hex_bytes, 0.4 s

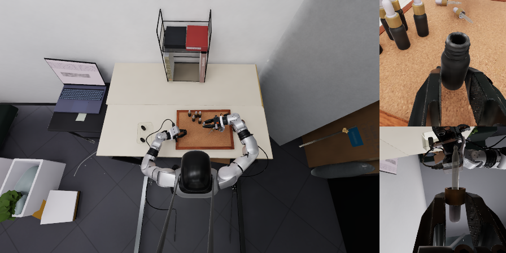R 76 840 331, -93 35 -6, 1 -14 -99, 19. L -46 985 332, 87 38 32, 34 1 -94, 22. Camera 1045, -1 93 36, 100 1 0

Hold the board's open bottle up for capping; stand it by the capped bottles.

7737DF8A47547FD67DFFF9EA87490256780190DFFF
